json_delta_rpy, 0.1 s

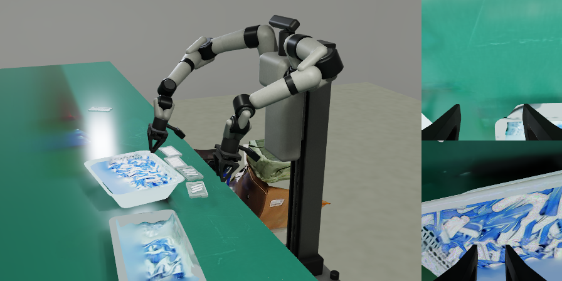R 498 -118 121, 31 -1 -95, 7 100 1, 21. L 357 294 160, 26 -1 -97, 7 100 1, 47. Camera 885 1717 839, -31 -89 -34, -95 33 0

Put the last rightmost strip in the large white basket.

{"right": {"position": {"x": -13.9, "y": -6.3, "z": -1.6}, "rotation": {"roll": -0.2, "pitch": -1.1, "yaw": -2.3}, "grip": 0.24}}
